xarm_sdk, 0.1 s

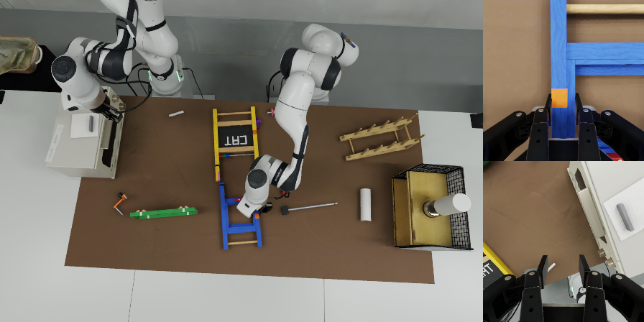R 413 -454 338, 0 0 -100, -45 -90 0, 43. L 713 95 17, 27 2 -96, 11 -99 1, 29. Camera 875 42 1449, -27 -1 -96, -4 100 0
right.set_servo_cartesian([412.6, -454.3, 337.9, -179.9, 0.0, -26.4])
right.set_gripper_position(420)
left.set_servo_cartesian([713.1, 95.1, 16.8, 179.6, -15.6, 6.3])
left.set_gripper_position(284)

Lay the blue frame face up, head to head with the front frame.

right.set_servo_cartesian([412.8, -454.0, 337.7, -179.9, -0.1, -26.4])
left.set_servo_cartesian([697.2, 94.5, 16.8, 180.1, -15.0, 5.7])
left.set_gripper_position(0)
